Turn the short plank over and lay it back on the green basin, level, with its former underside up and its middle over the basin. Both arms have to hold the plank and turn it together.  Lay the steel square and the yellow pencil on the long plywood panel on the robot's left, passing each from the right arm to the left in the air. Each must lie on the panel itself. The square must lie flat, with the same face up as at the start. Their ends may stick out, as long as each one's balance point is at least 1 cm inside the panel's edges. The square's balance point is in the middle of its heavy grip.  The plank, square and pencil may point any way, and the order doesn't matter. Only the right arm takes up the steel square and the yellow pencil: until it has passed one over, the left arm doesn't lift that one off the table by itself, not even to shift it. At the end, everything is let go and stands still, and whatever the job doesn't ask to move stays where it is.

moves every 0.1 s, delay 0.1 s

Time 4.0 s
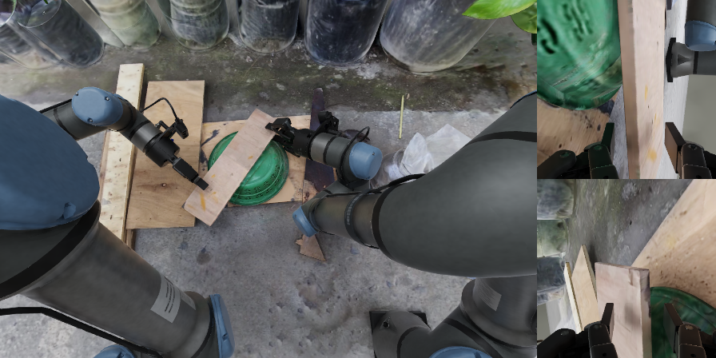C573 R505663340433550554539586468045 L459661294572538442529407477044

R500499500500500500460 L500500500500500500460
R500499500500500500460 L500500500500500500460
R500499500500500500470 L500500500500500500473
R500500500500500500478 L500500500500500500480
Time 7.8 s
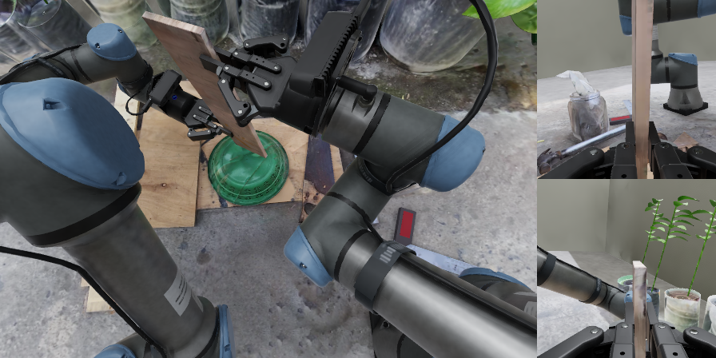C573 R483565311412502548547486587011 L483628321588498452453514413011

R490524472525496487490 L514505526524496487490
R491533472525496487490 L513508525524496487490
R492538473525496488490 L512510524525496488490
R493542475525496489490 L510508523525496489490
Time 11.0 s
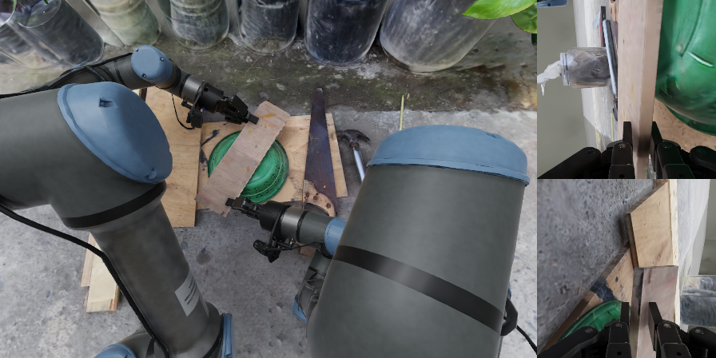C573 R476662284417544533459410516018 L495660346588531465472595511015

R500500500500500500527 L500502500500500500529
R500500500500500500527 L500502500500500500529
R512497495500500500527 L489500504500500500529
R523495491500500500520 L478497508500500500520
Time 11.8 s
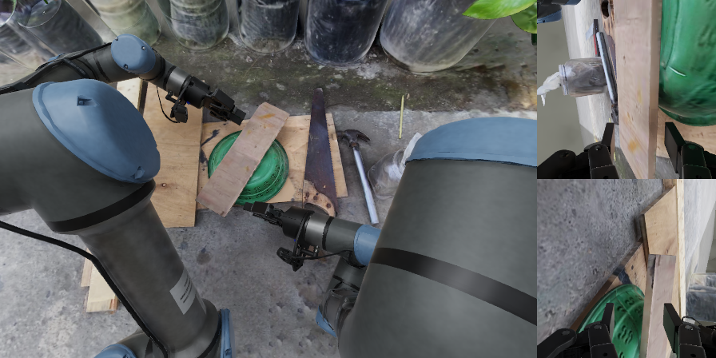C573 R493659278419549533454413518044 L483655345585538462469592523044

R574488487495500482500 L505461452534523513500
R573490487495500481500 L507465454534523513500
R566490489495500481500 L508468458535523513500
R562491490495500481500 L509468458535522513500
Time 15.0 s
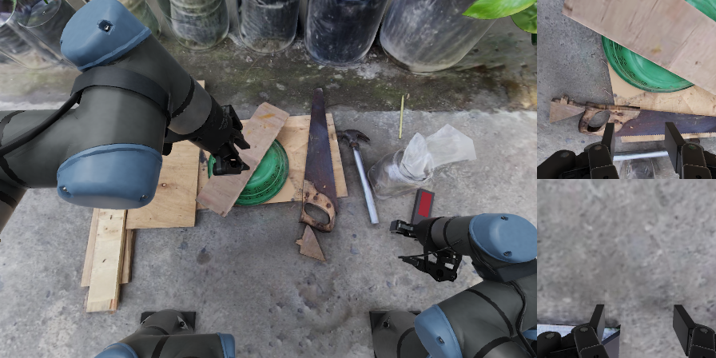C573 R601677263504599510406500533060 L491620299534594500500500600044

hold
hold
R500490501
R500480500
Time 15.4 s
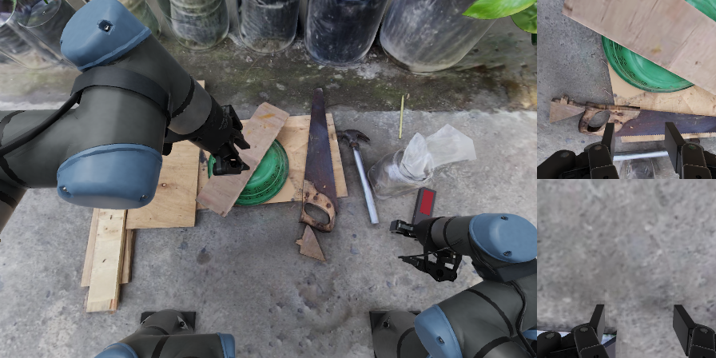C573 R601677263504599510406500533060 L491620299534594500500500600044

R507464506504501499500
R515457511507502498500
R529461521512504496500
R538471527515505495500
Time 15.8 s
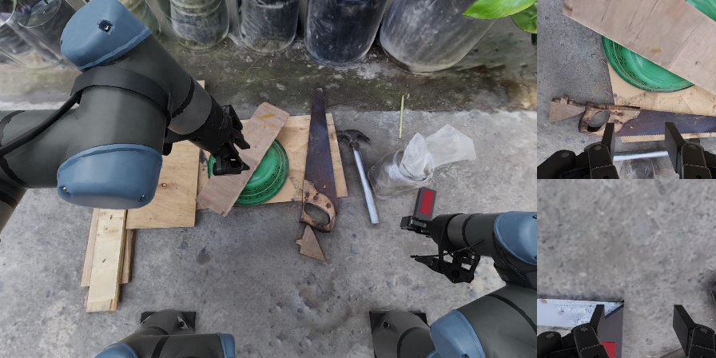C573 R604665266506599515406500535060 L491620299534594500500500600044

R537484525513504495500
R529490519508502497500
R514497508
R506498504
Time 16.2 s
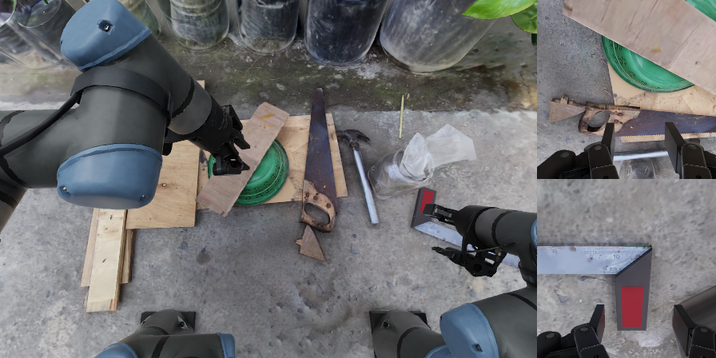C573 R616659274512595528408500539060 L491620299534594500500500600044

hold
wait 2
R501508503
R502516505
R503530508
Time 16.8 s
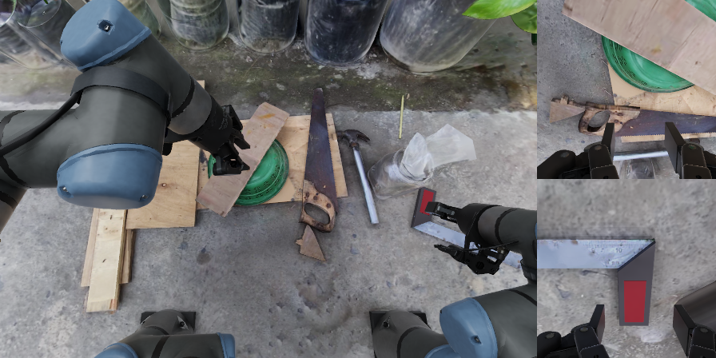C573 R617660275512595529408500539060 L491620299534594500500500600044

R504536509
R504536508
R504530507
R503522505
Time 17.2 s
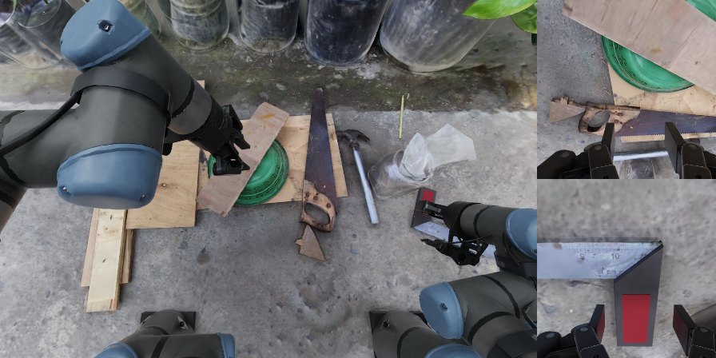C573 R618671279512595529408500539060 L491620299534594500500500600044

R502519504
R501511501
R501506500
hold
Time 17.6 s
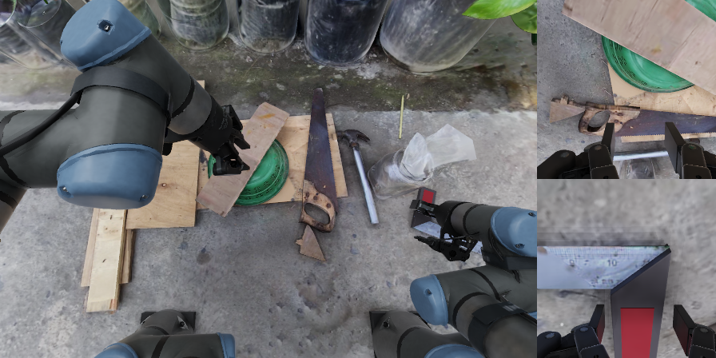C573 R619677280512595528408500539060 L491620299534594500500500600044

hold
hold
hold
R500500500500499500460
R500499499500499499460
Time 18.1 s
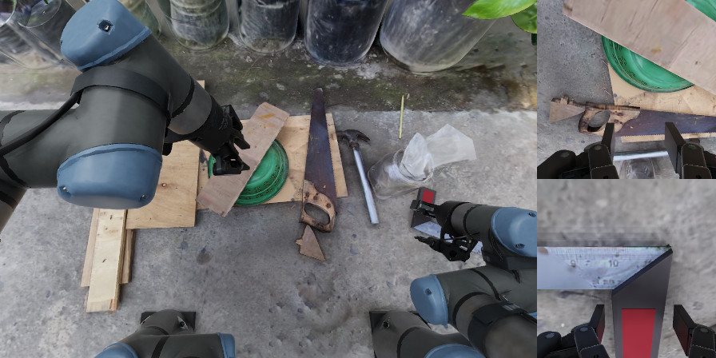C573 R619677280512595528408500539060 L491620299534594500500500600044

R500499499500500499460
R500499499500500500460
R500499500500500500460
R500499501500500500460
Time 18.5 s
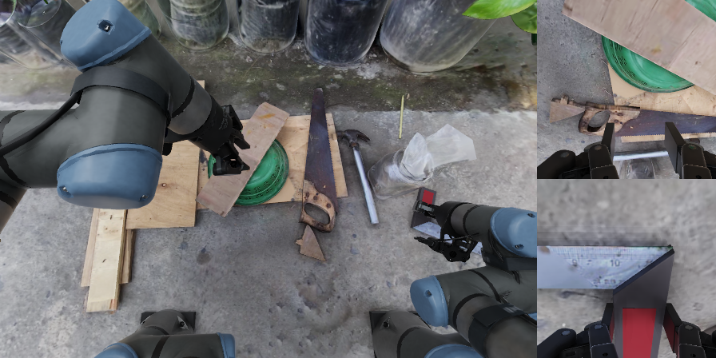C573 R619677280512595528408500538044 L491620299534594500500500600044

R499499501500500500460
hold
hold
hold
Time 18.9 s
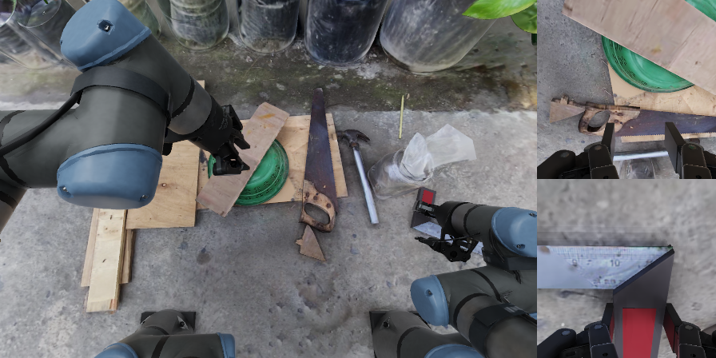C573 R619676280511595528407500538044 L491620299534594500500500600044

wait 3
R500488500
R500477500
R499455497
R498444493
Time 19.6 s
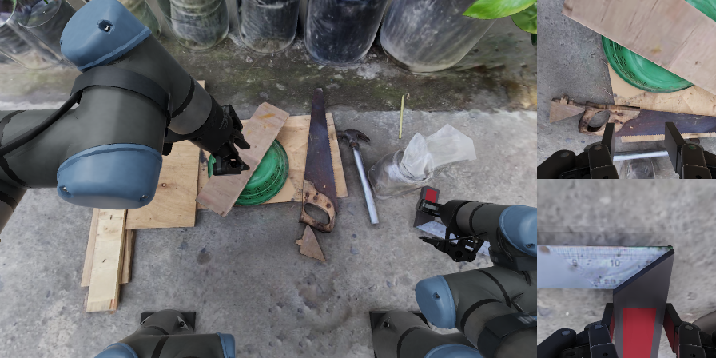C573 R619671280512595528407500538044 L491620299534594500500500600044

R493432486
R489432480
R482432477500494500490
R477433478499489500490
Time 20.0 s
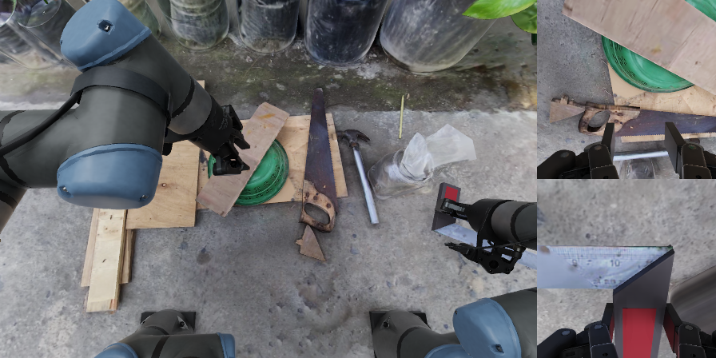C573 R616648274511595528407500537044 L491620299534594500500500600044

R467437485498479500490
R459440490498475500490
R450448500498468499490
R445453506498466499490
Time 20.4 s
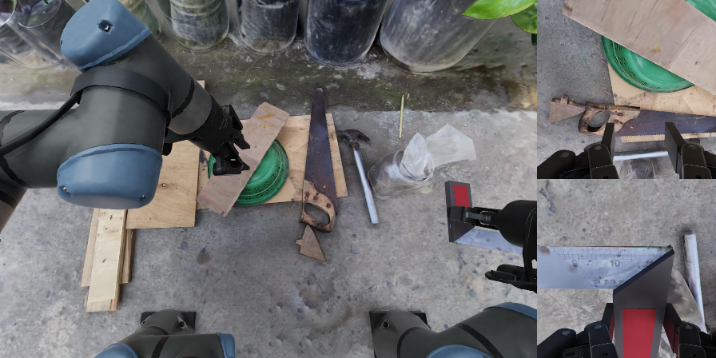C573 R604626269504596528401501513044 L491620299534594500500500600044

R440461514497462500490
R437465518497461500490
R435473522498459500490
R434476524499458500490
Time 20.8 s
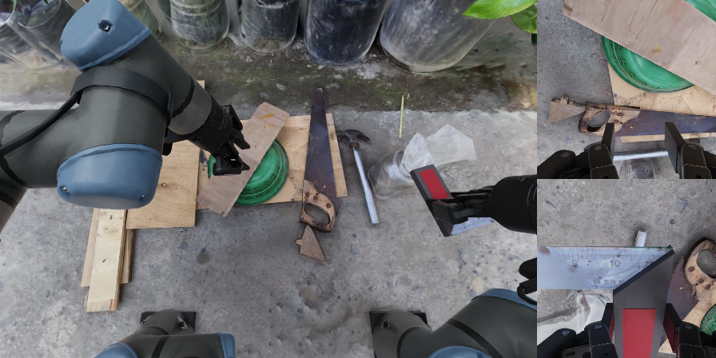C573 R582611274492597524406501467044 L491620299534594500500500600044

R433484525499458501490
R431488524499458501490
R430501523500459502490
R430509521501460502490
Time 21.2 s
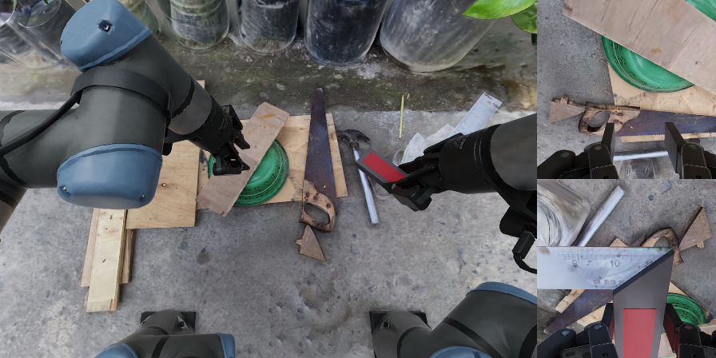C573 R558605283480597516435499424044 L491620299534594500500500600044

R433523520501463502490
R435529518501465502490
R439537518501469502490
R440539518501472503490
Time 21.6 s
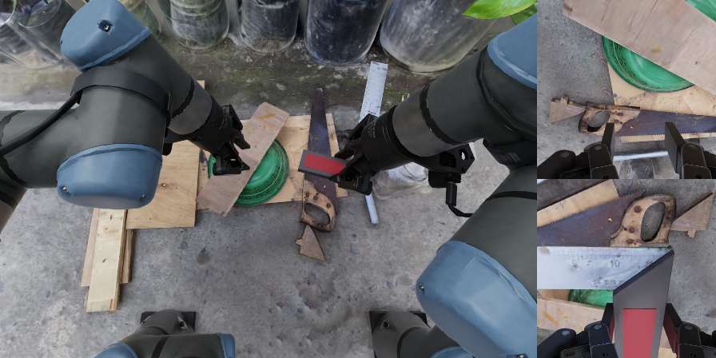C573 R534613290472596506476499403044 L491620299534594500500500600044

R443541517501481502490
R444541517501488501490
R455534513500495500490
R464528512
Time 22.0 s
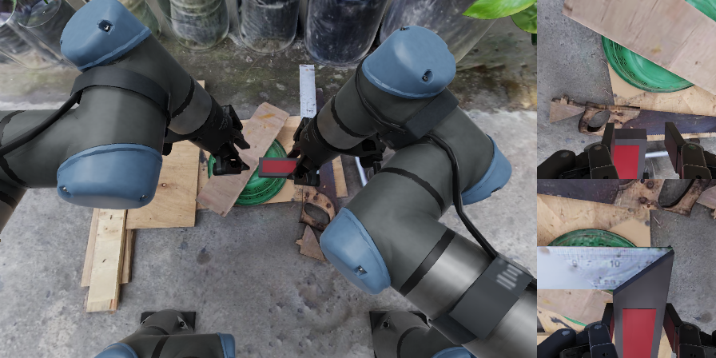C573 R514627296469595501499500400044 L491620299534594500500500600044

R482515506
R492507503
hold
hold
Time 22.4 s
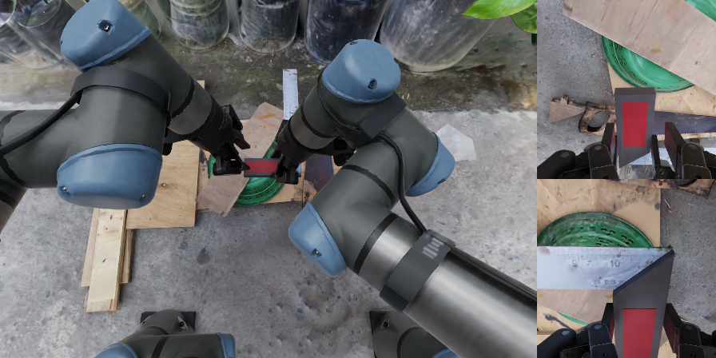C573 R507632298470595500500500400044 L491620299534594500500500600044

L502510500500500500522
L504520499500500500522
L508530499500500500521
L510531499500500500509
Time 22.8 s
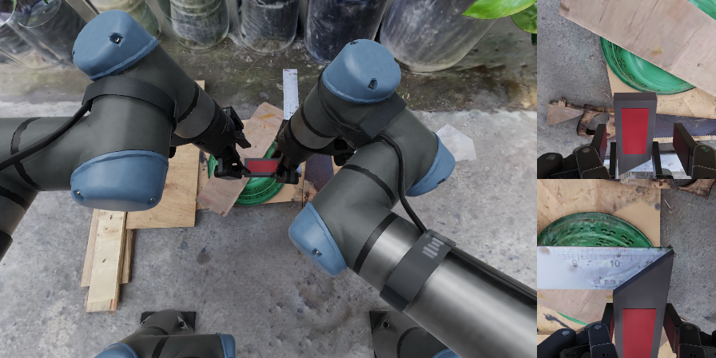C573 R507632299470595500500500400044 L492624299534594500500500600062

L510527499
L508522499
L504512499
L502505499
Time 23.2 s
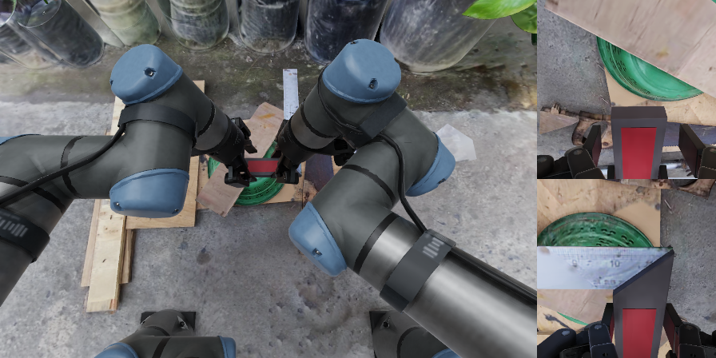C573 R507632299470595500500500400044 L495633299534594500500500600066

hold
hold
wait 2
L500500500500501500460
L500500500500501500460
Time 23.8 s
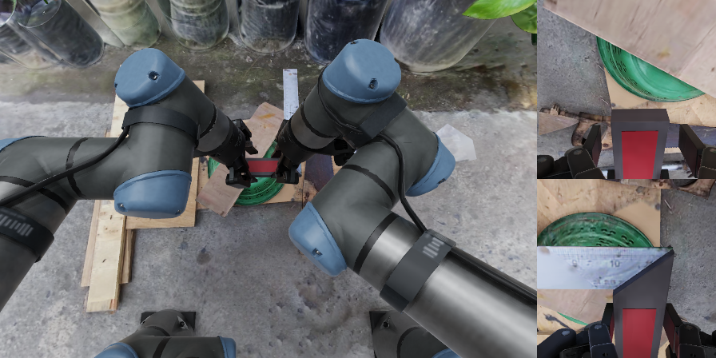C573 R507632299470595500500500400044 L495634299534594500500500600065

L500500500500500500460
L500499501500500500460
L500499501500500500460
L500499501500500500460
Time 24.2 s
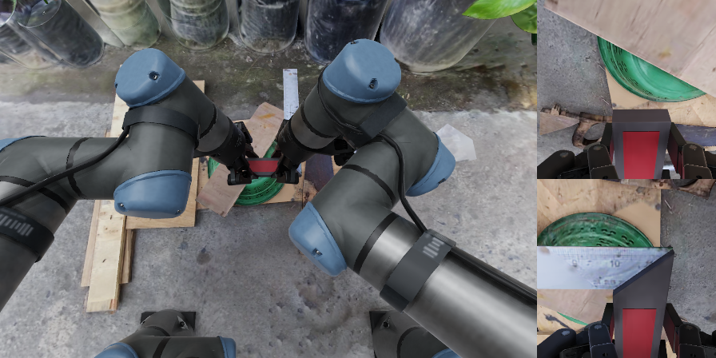C573 R507632299470595500500500400044 L495634298534594499501500600045

L500500501500500500460
hold
R500500500500500500516
R499500500500500500516
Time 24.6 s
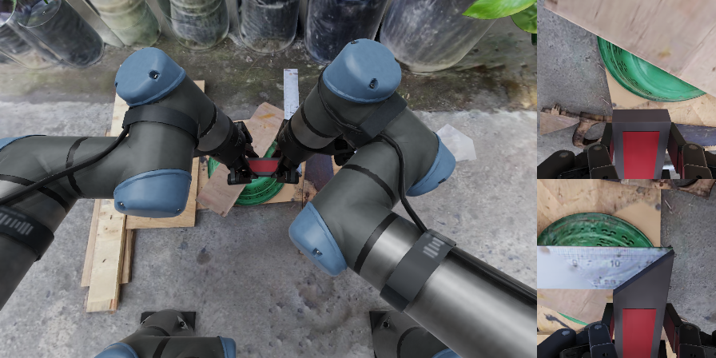C573 R507632299470595500500500400044 L495634298534594499501500600045

R503488499500500500516 L500499500
R507477500500500500514
R519462506500503500500 L489500500
R527456513499506500500 L477500500
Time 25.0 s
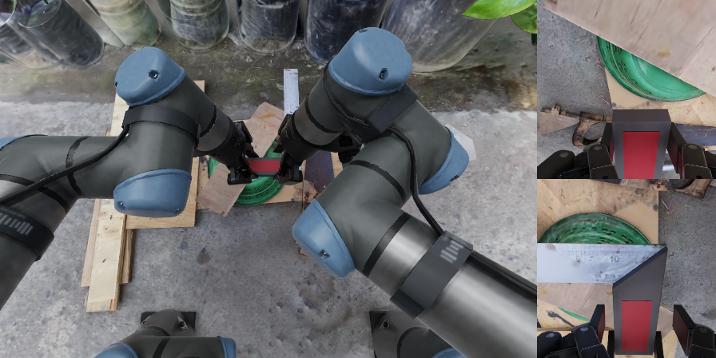C573 R509627299470595500499500400060 L495633299534594499501500600045

R541471530498513499500 L456503504
R548492542497517498500 L445507506
R554513551497523497500 L434512513
R553517550496524496500 L433515516500499500490
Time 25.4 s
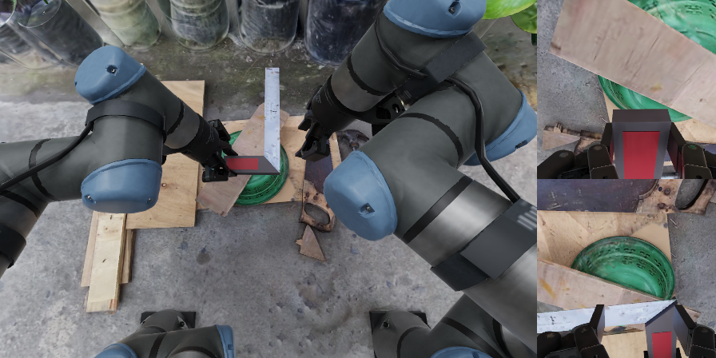C573 R523619309471596502483497401060 L480635301534594500501500600045

R553521549496527496500 L432519519
R553522548495529496500 L433519520
R554522546495531496500 L433521521
R555522546495532496500 L434521522500499500490
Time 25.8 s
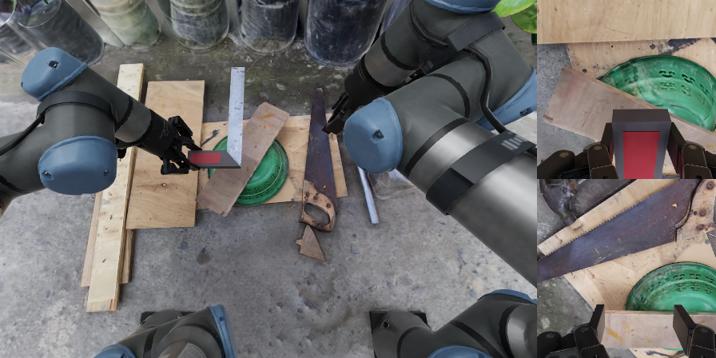C573 R542626327477597506451494413060 L456641307534594500500500600045

R557521544495533496500 L434524522
R559521542495534496500 L435525522
R560519540495533496500 L436528522500499500490
R562519538494533496500 L437530522
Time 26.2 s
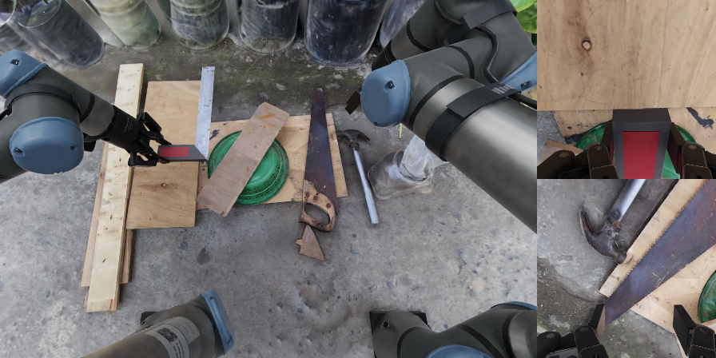C573 R563633342485598508420493440060 L432650316534594500499500600045

R563518536494532496500 L448533519
R565517534494532496500 L457535515
R566518532495530496500 L477533508
R566518531495529496500 L488530504
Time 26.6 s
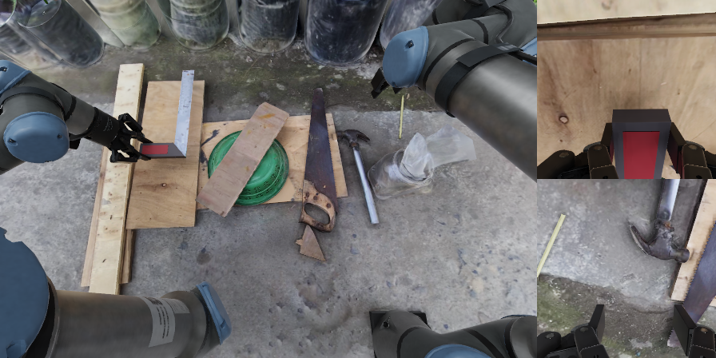C573 R586638355492600506403494477060 L414661322534594501498500600045

R566520529496527496500 L499524500
R567521528496525497500 L500522499
R560529523497521497500 L501512498
R553536520497518498500 L501506498
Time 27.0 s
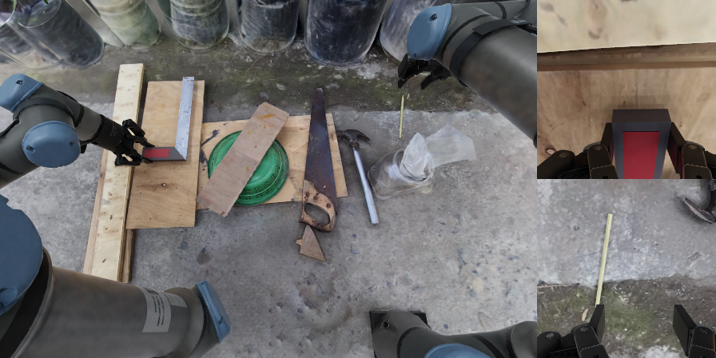C573 R609645365498600503401498510060 L413669323534594501498500600045

R531539511498511498500
R517535505498506499500
R503522500
R501511500
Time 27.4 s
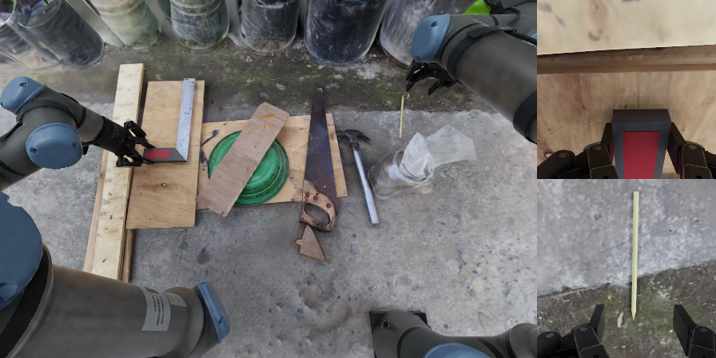C573 R620657369500600500403500523060 L413670323534594501498500600045

R500503499
R500503499
R501503499
R501502500
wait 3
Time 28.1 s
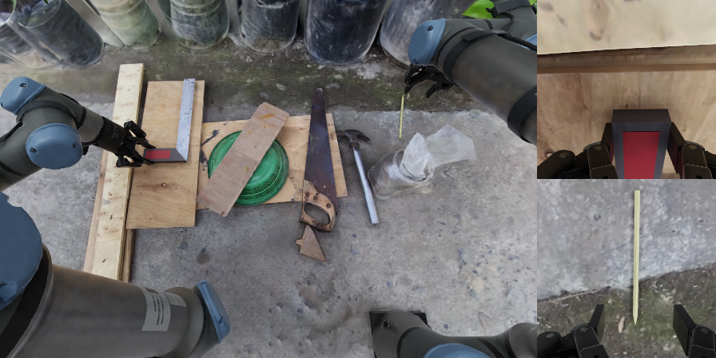C573 R620659369500600500403500524060 L413670323534594501498500600045

hold
R500508504500500500460 L500500500500499500522
R501516507500500500460 L500500500500499500522
R502530512501500500460 L496491501500499500522
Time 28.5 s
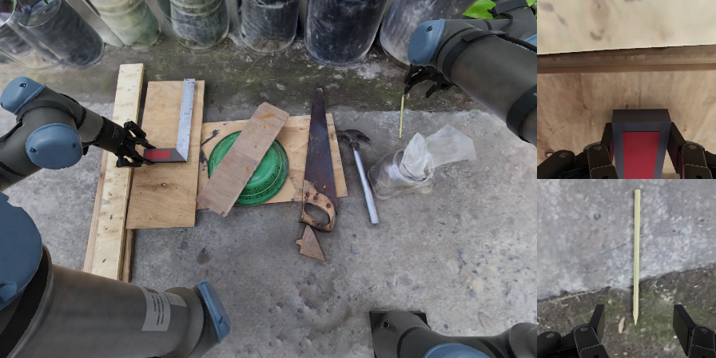C573 R620660370500600500403500524053 L413670323534594501498500600048

R502536513501500500474 L493482501500500499515
R501537509500500500488 L488467501
R501531504 L487460500
R501523501 L489461500
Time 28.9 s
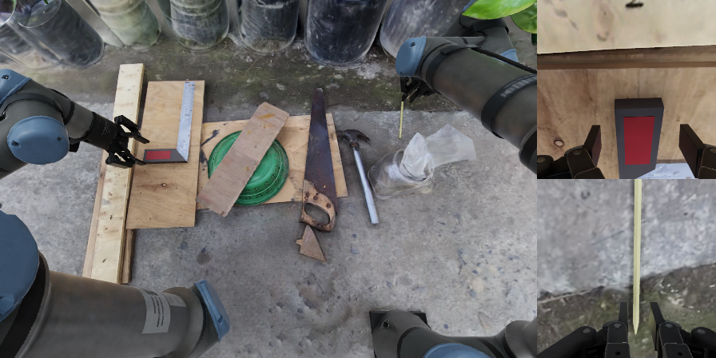C573 R621672374500600500403500524020 L410663323535594501498500600067

R500520500 L492470500
R500512499 L496484500
R500506499 L497493501
hold
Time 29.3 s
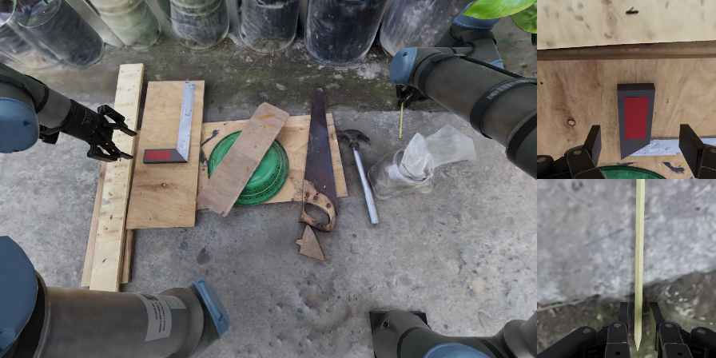C573 R621678374500600500403500524020 L408653322535594501498500600067

hold
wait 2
R500500500500500500480
R500500500500500500480
R500500500500500500480
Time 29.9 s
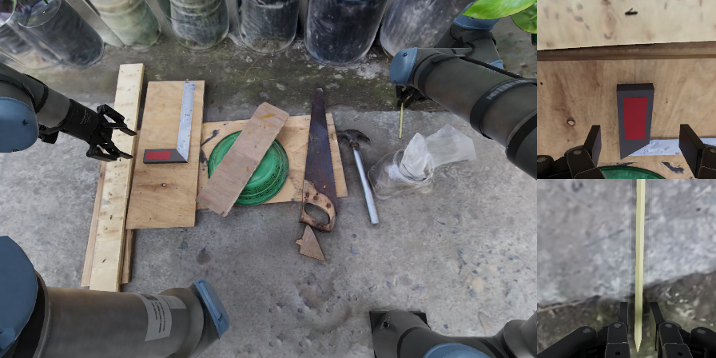C573 R621678374500600500403500524013 L407653323535594501498500600067

R500500500500500500494
R500500500500500500495
R500500500500500500495
R500500500500500500495
hold
R500487500 L508495503500500500470
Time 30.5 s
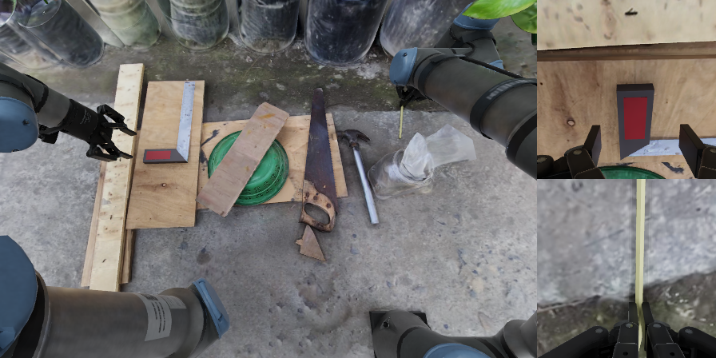C573 R621678374500600500403500524005 L407653323535594501498500600067

R500474500 L516490506500500500470
R483458498501505500495 L530480513500500500471
R466451495501510500495 L537474517500501500486
R443454490501518500495 L546469521
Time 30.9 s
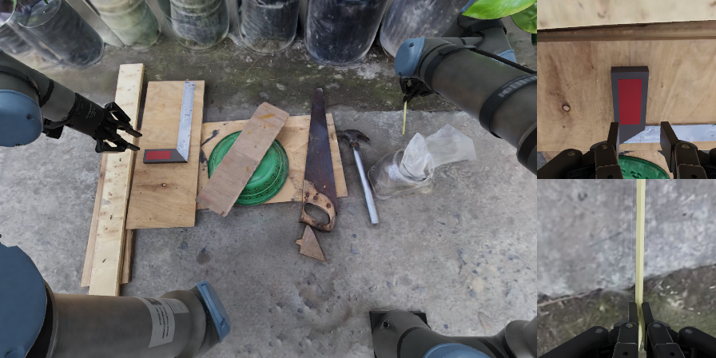C573 R618669373500600500404500527005 L414649325535594500498500600036

R435461487500521501495 L549468521500501499500
R427469486500525501495 L552467522
R427470486500527500495 L552467522501500498500
R426473486500529500495 L552467522501501498500
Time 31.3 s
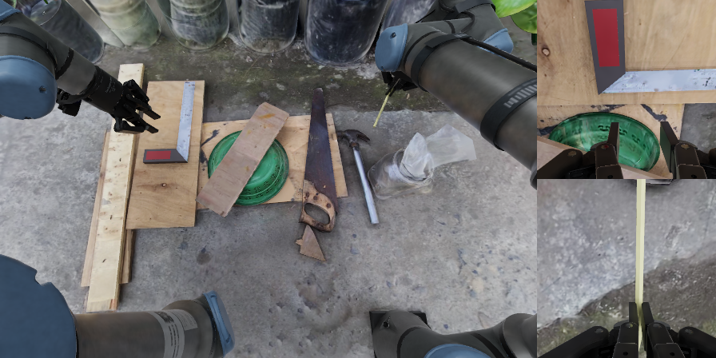C573 R595656369500600500414500551005 L431638333536593500498501600036

R427473486500530500495 L552468522
R427475486500531500495 L553469522500501498500
R426475485500532500495 L554470522
R425475486501532500495 L554471522
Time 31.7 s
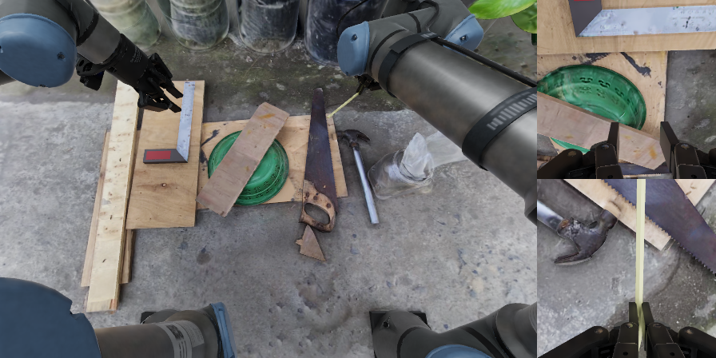C573 R569648364500600499440501580005 L450627341538593500499500600036

R425476486501531500495 L554472522500501498500
R424476486501529500495 L555476522
R426476486501527500495 L556478522
R427477486501524501495 L553490519
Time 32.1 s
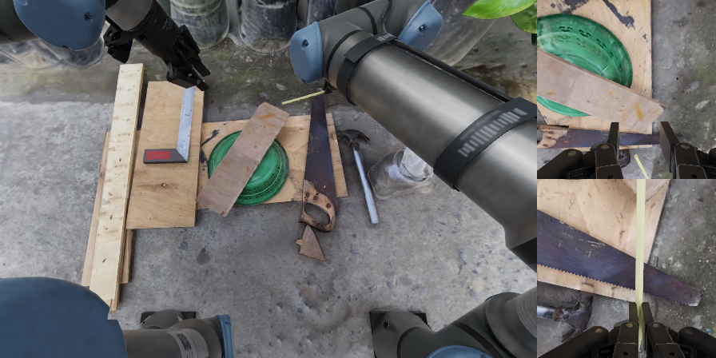C573 R542640359500600500474500596005 L469617349540592500500500600036

R428478487500521501495 L550501516
R441483489500515501495 L534514509
R453488491500510500495 L521519504
R477494495500505500495 L507514500
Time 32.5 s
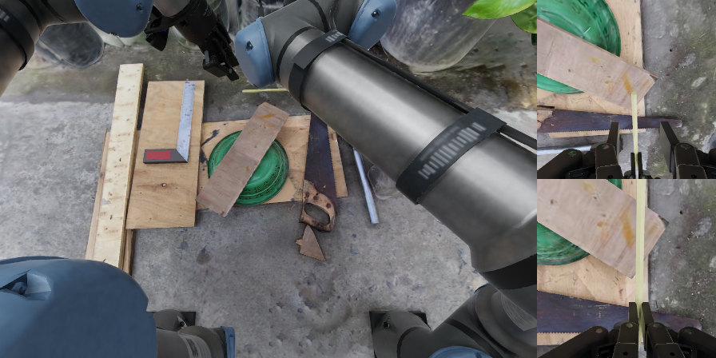C573 R519633354500600500498500600005 L484617354540592500500500600036

R489496498 L504507499
hold
hold
hold
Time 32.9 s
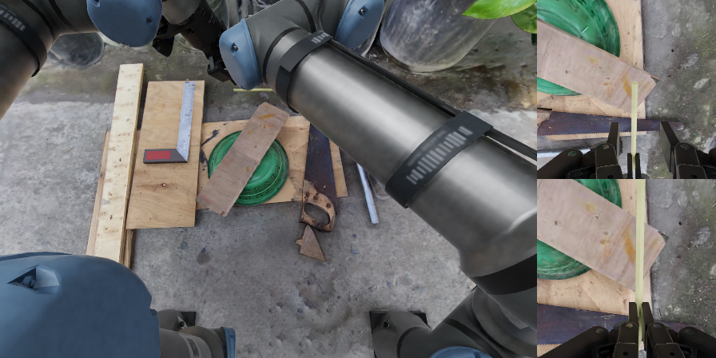C573 R515632354500600500501500600005 L486620354540592500500500600036

L505509499500500499500
L509518499
L512527499
L513528500
L511525500
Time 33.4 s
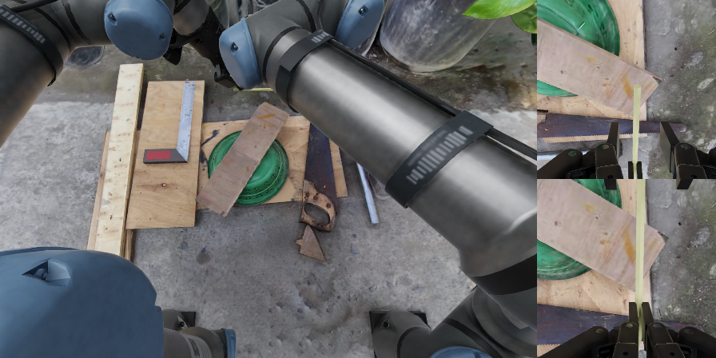C573 R515632354500600500501500600005 L489626354541591500500500600036

L510521500
L505512500
L502506499
L500500500
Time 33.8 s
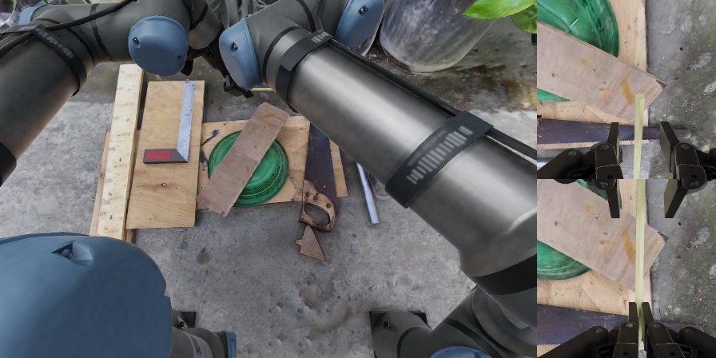C573 R514632354500600500501500600005 L492633354541591500500500600036

hold
hold
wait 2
L500500500500500500464
L500500500500501500464
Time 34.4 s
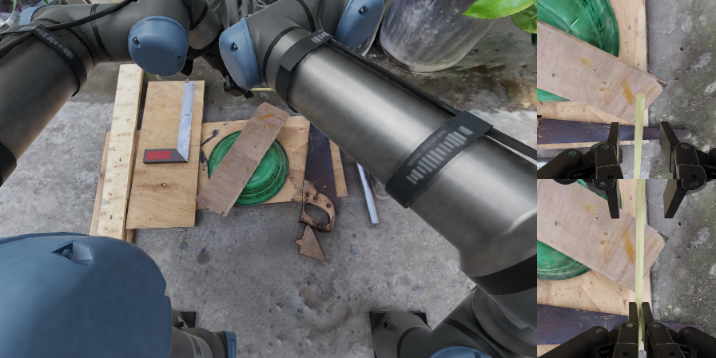C573 R514632354500600500501500600005 L492633354541591500500500600035

L499500500500500500466
L499500500500500500480
L500500500500500500495
L500500500500500500495
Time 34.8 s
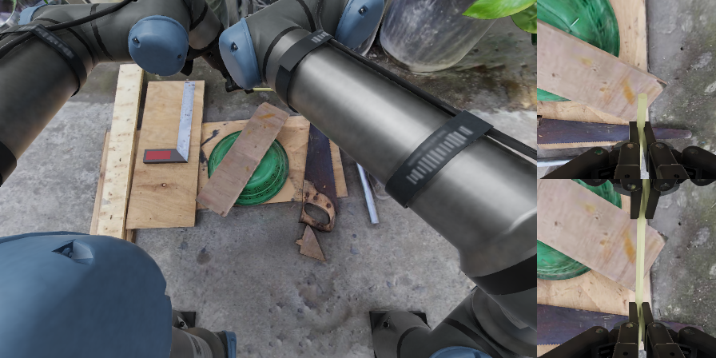C573 R514632354500600500501500600005 L492633354541591500500500600006

L500500500500500500495
hold
R500500500500500500540 L500500500
R500500500500500500540 L500499500
R500486500500500500540
